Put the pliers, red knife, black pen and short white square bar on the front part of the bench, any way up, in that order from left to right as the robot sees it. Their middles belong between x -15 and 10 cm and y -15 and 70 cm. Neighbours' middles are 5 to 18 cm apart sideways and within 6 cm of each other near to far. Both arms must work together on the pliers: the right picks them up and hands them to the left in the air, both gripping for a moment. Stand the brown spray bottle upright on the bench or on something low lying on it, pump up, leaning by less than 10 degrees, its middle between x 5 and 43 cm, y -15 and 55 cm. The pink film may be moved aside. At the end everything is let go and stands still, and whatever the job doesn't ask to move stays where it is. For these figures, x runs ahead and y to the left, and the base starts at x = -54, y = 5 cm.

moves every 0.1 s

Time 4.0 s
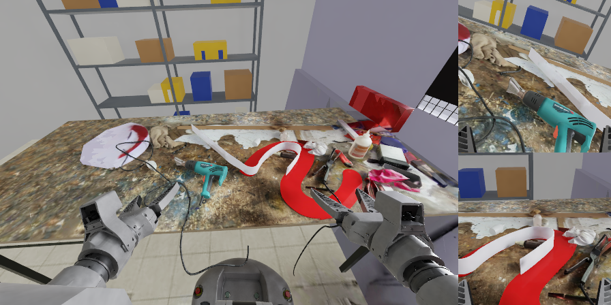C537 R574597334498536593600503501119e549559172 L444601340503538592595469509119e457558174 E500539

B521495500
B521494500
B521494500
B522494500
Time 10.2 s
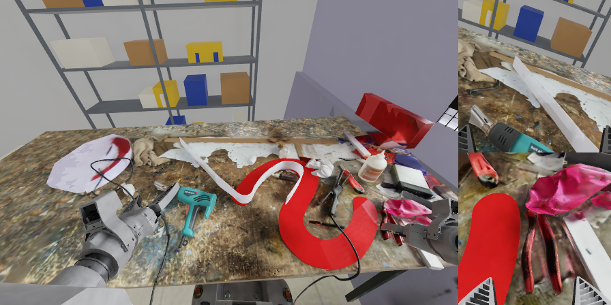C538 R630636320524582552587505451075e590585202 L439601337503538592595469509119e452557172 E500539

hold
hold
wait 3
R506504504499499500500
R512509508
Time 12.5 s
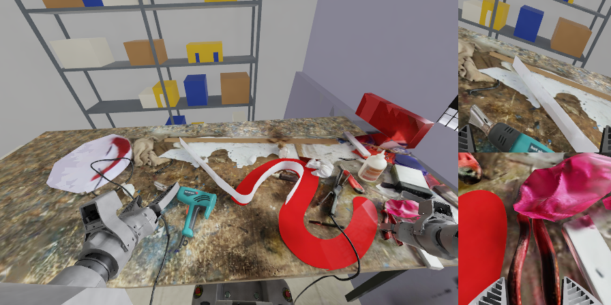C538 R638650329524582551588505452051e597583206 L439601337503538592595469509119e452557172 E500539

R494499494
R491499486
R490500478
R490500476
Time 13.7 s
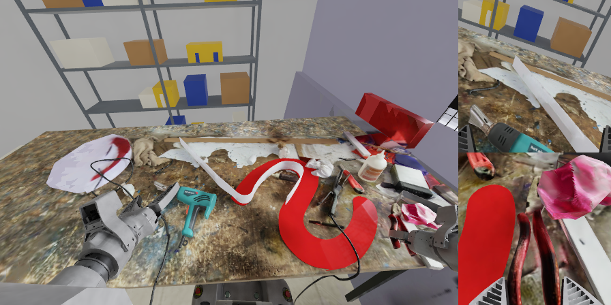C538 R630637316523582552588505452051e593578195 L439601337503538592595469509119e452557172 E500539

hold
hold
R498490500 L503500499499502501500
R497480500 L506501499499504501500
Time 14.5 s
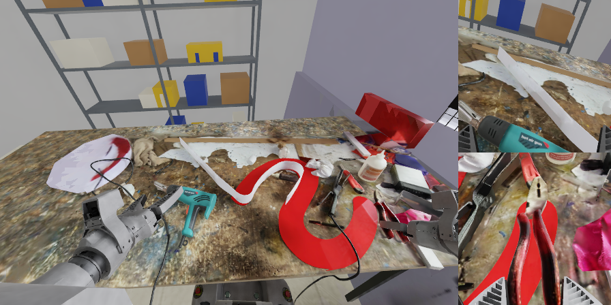C538 R616626321508582557597506478051e604568194 L444602336514542589596473497112e439558172 E500539

R452497507499470500490e524471501 L522501498497515504490e462503506
R452497508499470499490e529464504 L524500498497516505494e458503508
R450498508499470499490 L525502497497517506491
R449496509499470500490 L527501497497518505494
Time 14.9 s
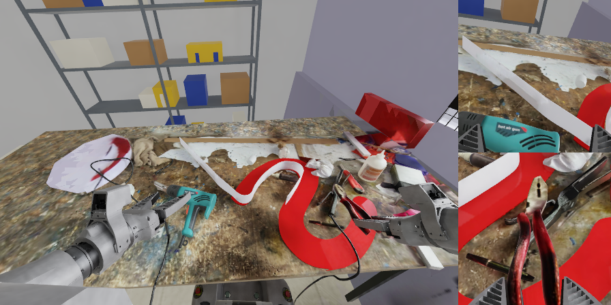C538 R595625324484582555598505521051e614558197 L453603334530548582595479477099e425560176 E500539

R450495511500470500490 L526501497498518505491
R452495511500470500490 L526500498498518506494
R451495511500469500490 L525502497498518506490e454504527
R451495512500469499490 L524502497498518507493e453500530
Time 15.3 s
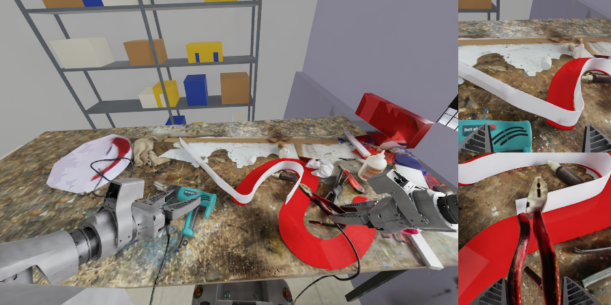C538 R575622328462582543580506560051e624549210 L464604332545553572588486455085e409563186 E500539

R451496511500469499490 L524504496498518507491
R450496510500469500490 L524503497499518507494
R450496511500469500490 L522502497500517507491
R451494513501469500490 L521502497500516507494
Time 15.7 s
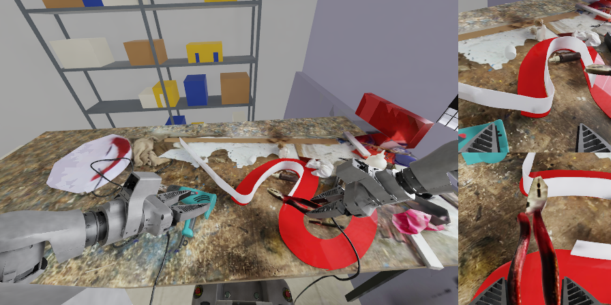C538 R555621331447582522547507588051e629543230 L474605330556559559576494435073e395562200 E500539

R451493514501469499490 L518503497500514506493e468488534
R452491517502469499490 L516502498500513505500e471485531
R444479529505464500490e475567584 L512501499500510504500
R427472536505455501490e459575607 L510500500501508503500
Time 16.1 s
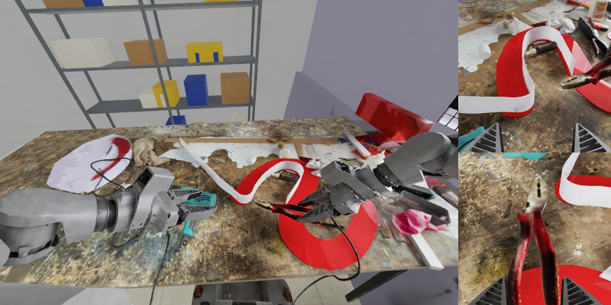C538 R549625328445583510531509595051e629545240 L479606328560562550565498424067e386558210 E500539

R406467539505446501490e442573632 L508501499500506502500
R386463541505436501490e435544658 L507500500501505502500
R373459542506428500490e428508680 L504500500500503501500e492489508
R367457540508421497490e419472694 Le493489504
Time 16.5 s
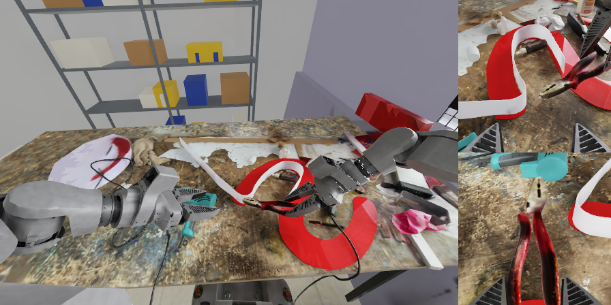C538 R537625334435576498512512599051e623561254 L482606328562563546560500420067e383556216 E500539

R377459535510420494490e415446693
R392461531512421490490e410423686
R415466527514426486490e411408669
R440472526516433482490e414397649
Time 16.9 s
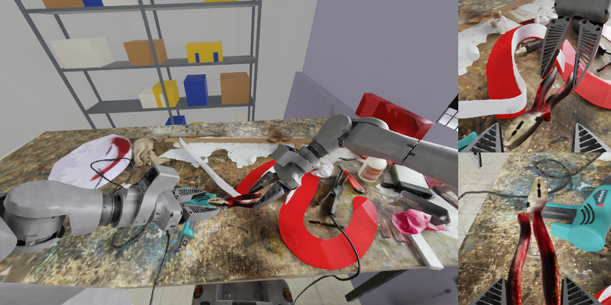C538 R509619337432568473472509596051e610562282 L482606328562564546560500420067e382554216 E500539

R470478526516446480490e430401617
R495481528516461481490e448412584 Le498494499
R510482532514475485490e466432552 Le498495499
R507480528510489493490e483461525
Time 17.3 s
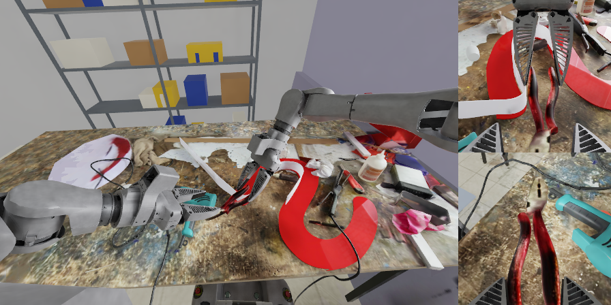C538 R506616341457581460438507578051e597543307 L482606328562564546560500420067e382553216 E500539

R499487512505497499490
R499498501
hold
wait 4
L505505503
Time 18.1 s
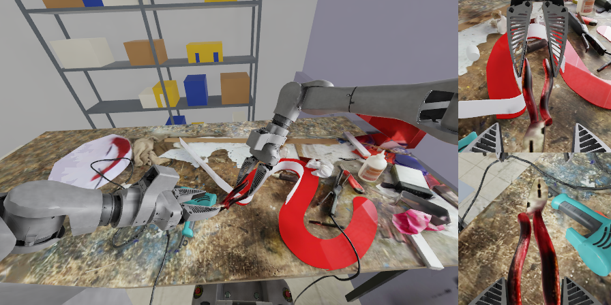C538 R506614343458582461437505578051e596540309 L482606328562564546560500420067e382553216 E500539

L510509507
L515514514501502500500
L519518519
L517516521
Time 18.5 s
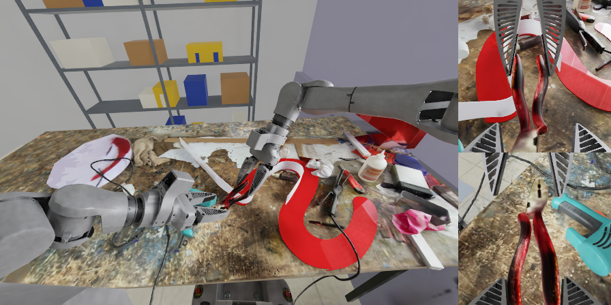C538 R506614343459582461437505578051e596540309 L489614330563564544559498419067e381556225 E500539

L515512521503501501500
L511509518e498505526
L508506515
L504502509
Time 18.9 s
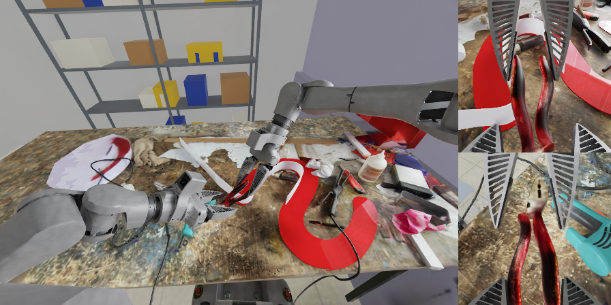C538 R506614343459582461437505578051e596540309 L495619336563563545558500418067e381559235 E500539

L501498505
L500498501500500500460
L500499501500500500460
L500500500500500501460
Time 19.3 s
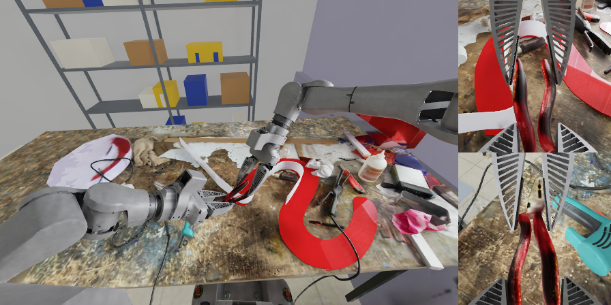C538 R506614343458582461437505578051e596540309 L495618337563563545558500419034e381559236 E500539

L500500500500500501466
L500500499500500500467
L500500499500500500467
hold
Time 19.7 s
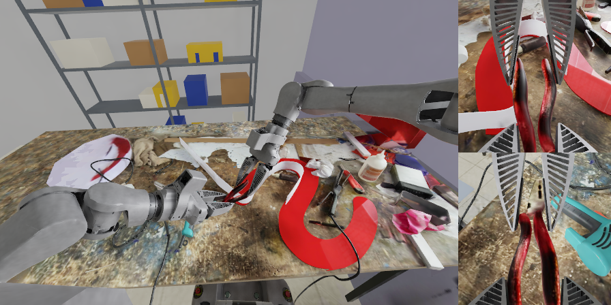C538 R506614343458582461437505578051e596540309 L495619337563563545558500419034e381559236 E500539

hold
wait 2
R501500499499500500530
R501500499499500500530
R500500500500500500527
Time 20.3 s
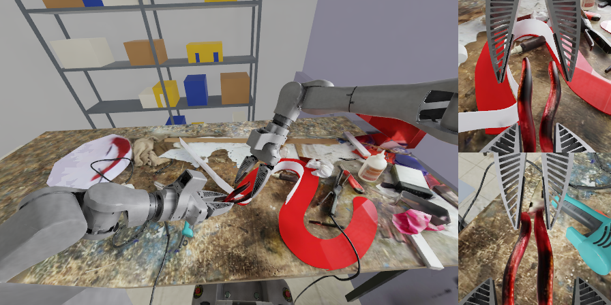C538 R506614343459582461437505578074e596540309 L495619337563563545558500419030e381559236 E500539

R499500499500500500506 L500499501500500500470
L500500501500500500470
L501499501500500500470
hold
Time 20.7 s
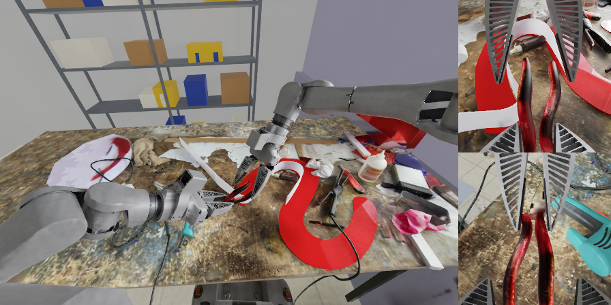C538 R506614343459582461437505577079e596539309 L495619337563564545558500419030e381559236 E500539

R503493504
R507486507
R512476511 L494502492500497500490
R515469515 L488504485500493500490
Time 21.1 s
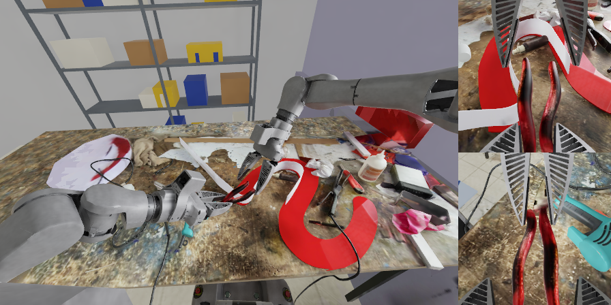C538 R510609344459582460438507578079e597534310 L493618336561564547561501420030e381558231 E500539

R511470516 L481509471499488499490
R507476513 L475511461499484499490
R503487506 L468518447497480499490
R501493503 L463522440497477498490
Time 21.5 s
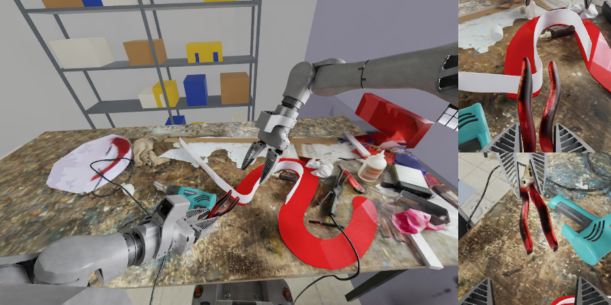C538 R513603348459582461437505578079e597525311 L480622324548562562578503437030e386552205 E500539

R500497500e498486502 L469540448497481498490
Re498484502 L478555457497486498490
R497494505 L485555478498492500490
R498496503 L494548493
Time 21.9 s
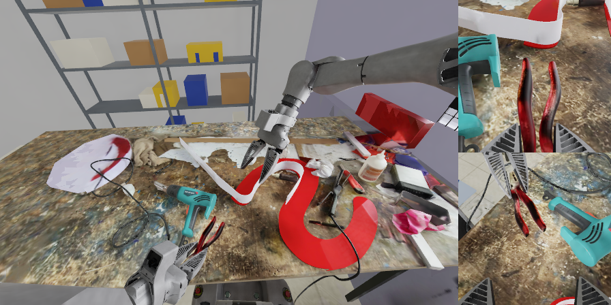C538 R512602348458582461437505578079e597521311 L472642310538564567587499451030e392544191 E500539

L497533503
Re498486501 L497522505
Re497484501 L498515505
R496494504 L499513503
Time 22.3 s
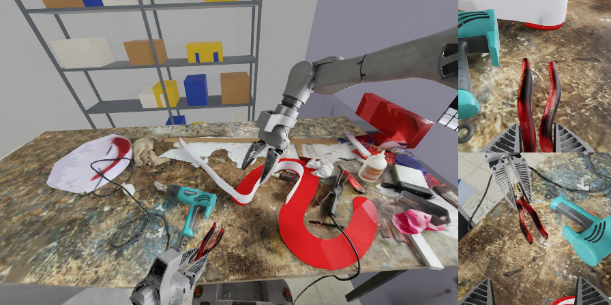C538 R513602348459582461437505577079e596519311 L471652310537564567588499452030e393550193 E500539

L500507503
L500502502
R500500500 L500500500 B500500500
R500500500
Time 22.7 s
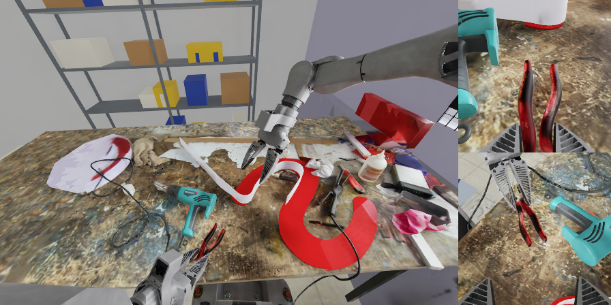C538 R513602348459582461437505577079e596518311 L472652311538564567588499452030e393551193 E500539

hold
hold
hold
hold
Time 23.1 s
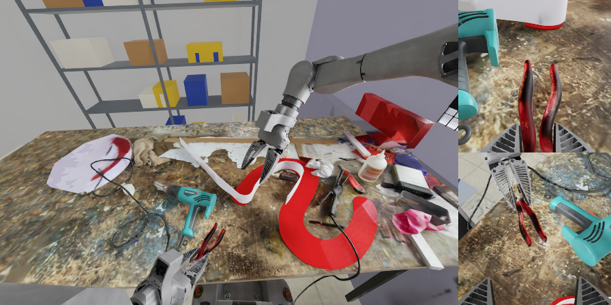C538 R513602348459582461437505577079e596518311 L472652311538564567588500452030e393551193 E500539

L500501499500500500522
L500501499500500500522
L500501499500500499520
hold
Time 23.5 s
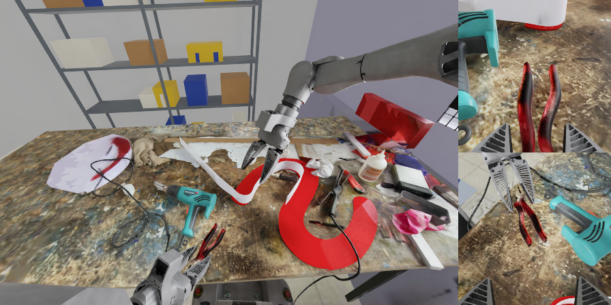C538 R513602348459582461437505577079e596518311 L472652311538563568587500451049e393551193 E500539

hold
hold
hold
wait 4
R510502503502498498500 L500490501
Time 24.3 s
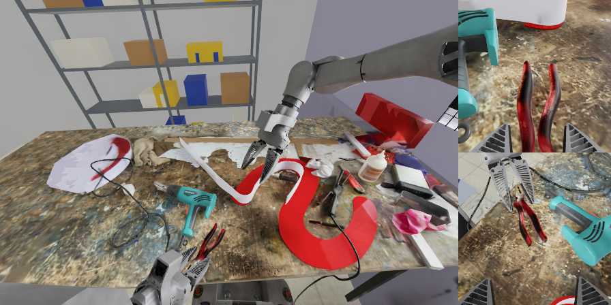C538 R513602348459583461437505577079e596518311 L471652311538563568588499452050e393550193 E500539

R521504505503496497500 L499481501
R538507509505492495500 L500468499
R550510512506490493500 L499459498499500501500
R561513515508488492494e500489499 L486452500499502501500
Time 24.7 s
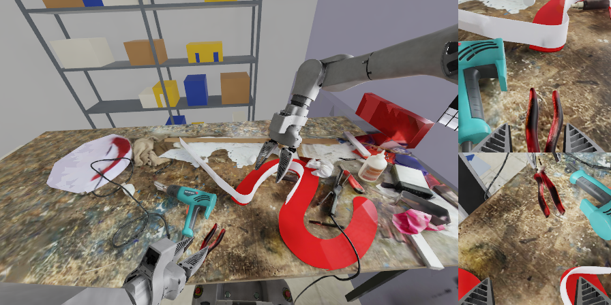C538 R530606351470588463429506570078e597517311 L469637313538563568587500451050e392542190 E500539

R567512518510486491494 L470451503500503500500
R568509522512485492494 L457463503500505499500
R570511519511485493500 L447473506500505499500e512474483
R571513519511485493500 L441479509501505499500e511490488
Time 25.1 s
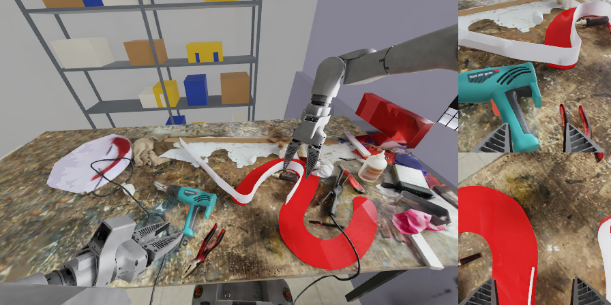C538 R559612358489596473416505554071e600516309 L451621316544562565583500445050e393527185 E500539

R571514517511486494500e510498494 L439479513502504499500
R571515516511486495494e512498492 L447481513502503500500
R570510519512485495494 L457484511501503500500
R570511518512486496495 L471489509501503499500e496507505
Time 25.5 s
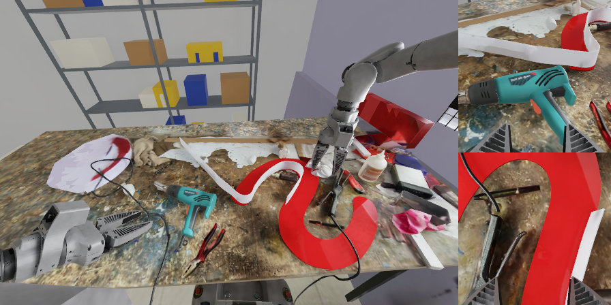C538 R590618365502599489407506535065e604516305 L431614321548561564580500441050e392525185 E500539

R569513516512487497500 L481493507e497509504
R570515514511487498500 L490495505
R573517514512486498500e522519481 L497498502
R579520513513485499494e525517476 L501500501
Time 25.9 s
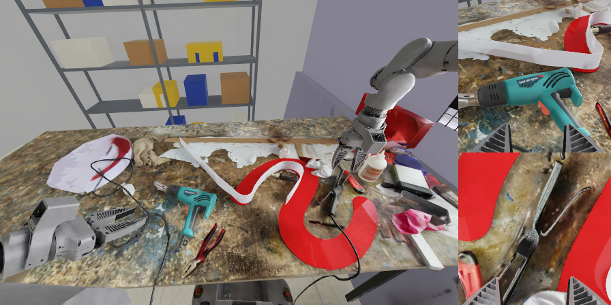C538 R612622371506600504402506521063e610520301 L427613322548560564580500440050e392527186 E500539

R586522515514483499494e528514471
R577529516513485500500e523517475
R566535517512486500500e516521480
R542536509508490500500e508521488
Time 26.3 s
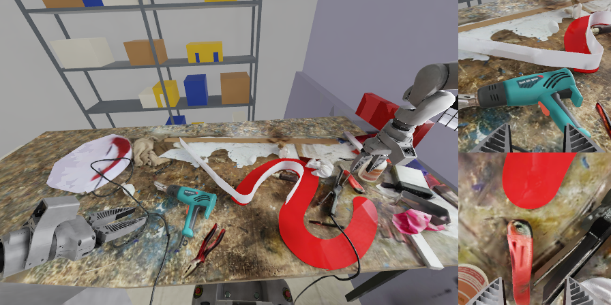C538 R638633376506598520400505505057e616526294 L427613322548560564580500440050e392527186 E500539

R518531501503496500500
R505516501
R503506501
R502502501
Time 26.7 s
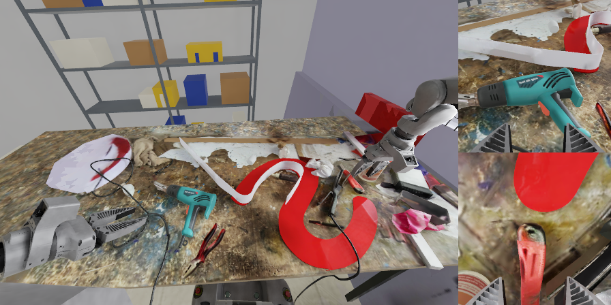C538 R640638376505597522400504503057e617529293 L427613322548560564580500440050e392527186 E500539

R502502501
R502502501
R502502501
R502501500
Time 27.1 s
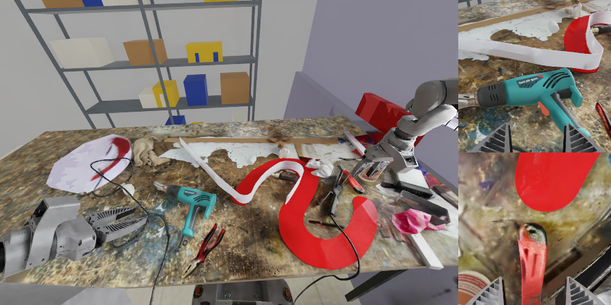C538 R641638377505597522400505503057e617529293 L427613322548560564580500440050e392527186 E500539

hold
hold
R502502492499501500500
R503504483499502500500
R501511485
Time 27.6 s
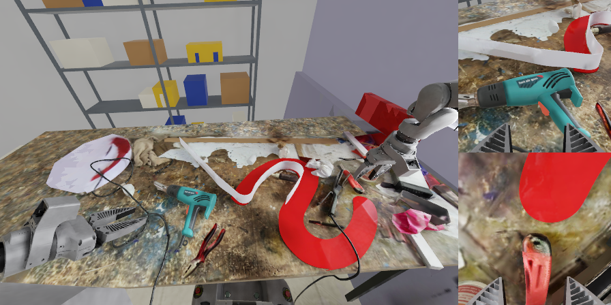C538 R642640373506598521400506504057e618530290 L427613322548560564580500440050e392527186 E500539

R499517491
R498520498
R498519501
R497518504
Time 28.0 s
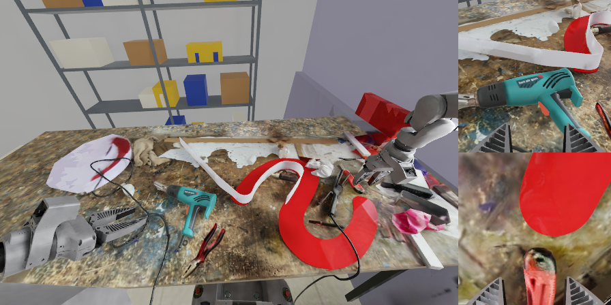C538 R643648372507598521400506504057e618533290 L427613322548560564580500440050e392527186 E500539

R496518505
R496517504
R496515504
R496509503
